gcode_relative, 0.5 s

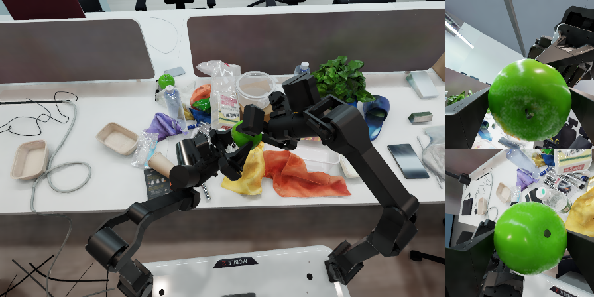R 305 -47 355, 41 66 -64, 9 -72 -69, 74. L 305 -33 344, 34 -78 52, -91 -14 38, 85. Camera -80 45 876, 55 -3 -83, -8 -100 -2

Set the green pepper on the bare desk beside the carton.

T1 G91 G1 X0.0 Y0.0 Z0.0 A0.0 B0.0 C0.0 S66.9
T2 G91 G1 X-20.5 Y63.7 Z-19.4 A2.3 B1.8 C5.5 S85.3
